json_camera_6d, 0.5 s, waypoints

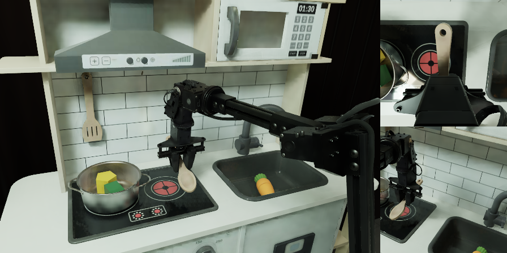R -19 77 583, -5 89 46, 93 -12 35, 16. Camera 358, 4 -93 -38
{"arm": {"position": [-0.019, 0.077, 0.583], "rotation": [-0.368, -0.444, 0.817, 0.928, -0.124, 0.351], "gripper": 0.016}}

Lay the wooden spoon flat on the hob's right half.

{"arm": {"position": [-0.018, 0.103, 0.596], "rotation": [-0.366, -0.126, 0.922, 0.929, -0.109, 0.354], "gripper": 0.000}}
